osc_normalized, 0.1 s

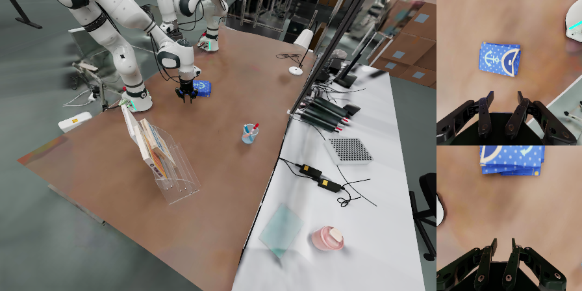R 343 -443 138, 0 0 -100, 88 47 0, 41. L 75 -128 231, 14 11 -98, -79 -58 -18, 60. Camera 857 -1154 869, -20 55 -81, 89 45 9

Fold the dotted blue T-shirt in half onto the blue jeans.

[0.000, 0.000, 0.000, 0.000, 0.000, 0.000, 0.06, 0.003, 0.002, 0.003, 0.000, 0.000, 0.000, -0.41]
